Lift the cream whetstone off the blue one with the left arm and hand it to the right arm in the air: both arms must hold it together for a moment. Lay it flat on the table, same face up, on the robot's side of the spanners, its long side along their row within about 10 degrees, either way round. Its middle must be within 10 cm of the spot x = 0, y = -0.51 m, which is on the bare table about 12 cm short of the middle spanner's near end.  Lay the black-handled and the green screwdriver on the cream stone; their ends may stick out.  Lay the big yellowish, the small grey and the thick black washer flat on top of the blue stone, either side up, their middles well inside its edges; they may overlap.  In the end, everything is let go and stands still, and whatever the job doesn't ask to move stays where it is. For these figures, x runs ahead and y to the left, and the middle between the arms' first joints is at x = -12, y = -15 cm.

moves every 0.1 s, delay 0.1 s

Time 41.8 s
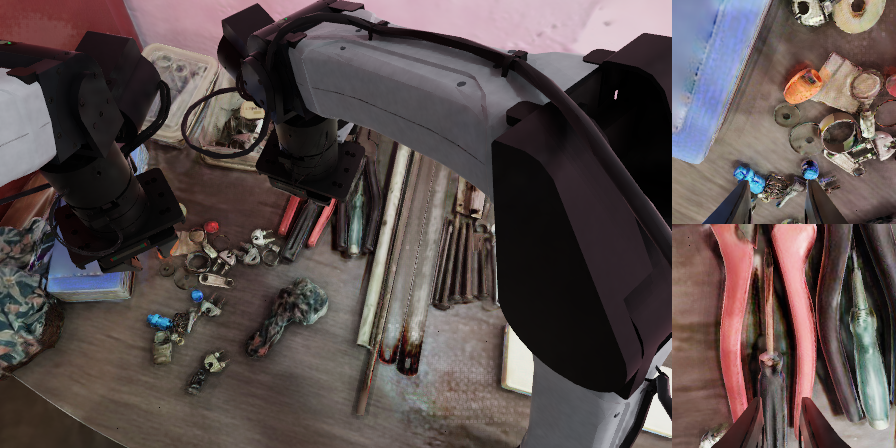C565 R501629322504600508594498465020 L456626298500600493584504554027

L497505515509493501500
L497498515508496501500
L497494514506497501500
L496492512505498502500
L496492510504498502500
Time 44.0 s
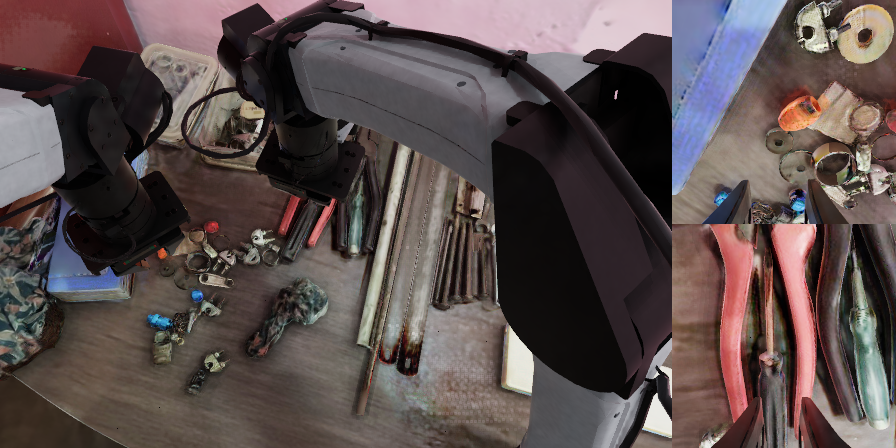C565 R501629322504600508594498465020 L456628301500600499581501559027

L499497502
L499497501
L499497501
L499497501
L499497501
L499497501
L499497501
L499497501
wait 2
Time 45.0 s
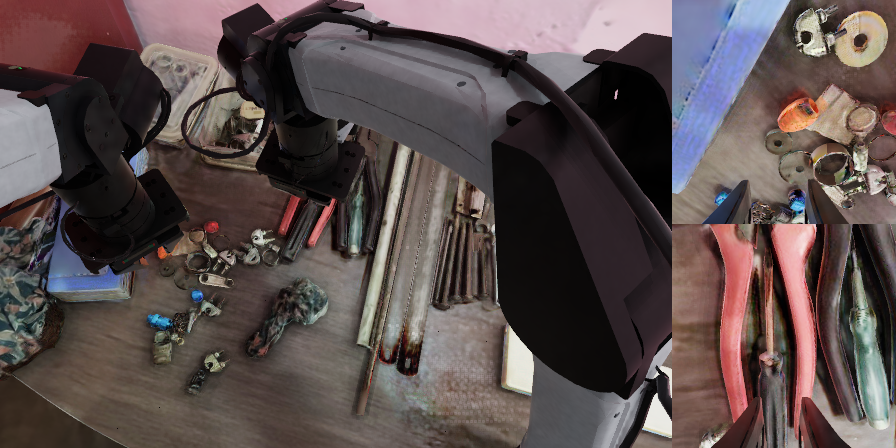C565 R501629322504600508594498465020 L455627301499600501581500559027

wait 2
R498508503501500501500 L500510501
R495515505 L501520504502500499500
R496520504 L500527502
R498525502 L499532497498500500500
R500528499 L499530496
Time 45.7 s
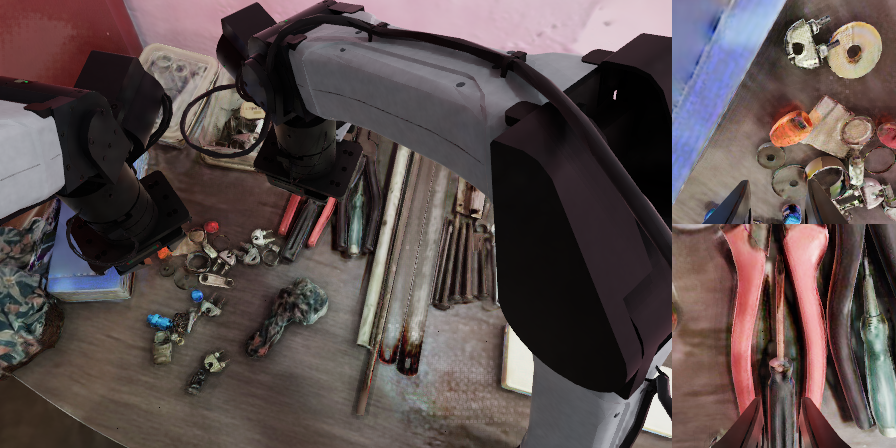C565 R499630324502599510593501465020 L456631302500600504581498559027

R502530497497500498500 L499528496497500500500
R502527496497500498500 L499524494496500500500
R502523496497500498500 L499522492495500500500
R502520496497500498500 L499519491495500500500
R502519496496500498500 L498518489495500501500
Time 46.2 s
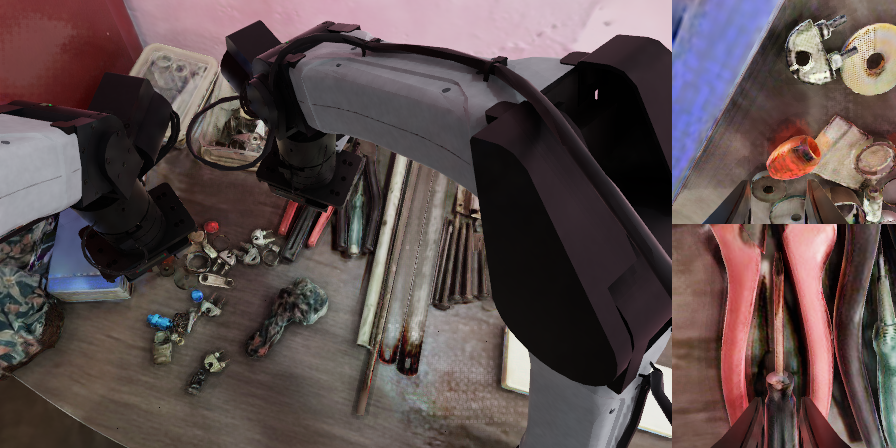C565 R500634323502599510593501464020 L456636303500600503581498559027

R502517496496500497500 L499512492496500500500
R502515496497500498500 L499507494497500500500
R502514496497500498500 L499507495497500500500
R502513497497500498500 L499507494496500500500
R502513497497500498500 L499507494496500500500
R502513496497500498500 L499507495497500500500
R502513497497500498500 L499507494497500500500
R502513497497500498500 L499507495497500500500
R502513497497500498500 L499507494496500500500
R502513497497500498500 L499507494497500500500
R502513497497500498500 L499507495497500500500
